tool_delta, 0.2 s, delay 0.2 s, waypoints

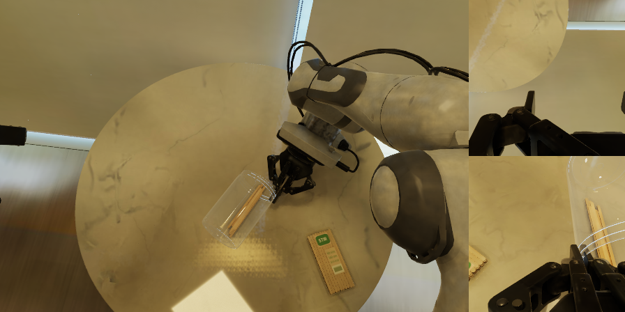R 96 917 355, -49 61 -63, -79 0 61, 6. L -376 569 329, 6 89 46, -99 0 12, 88. Camera 969, 0 89 45, 100 0 0

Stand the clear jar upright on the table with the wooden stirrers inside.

R521499483499499501494
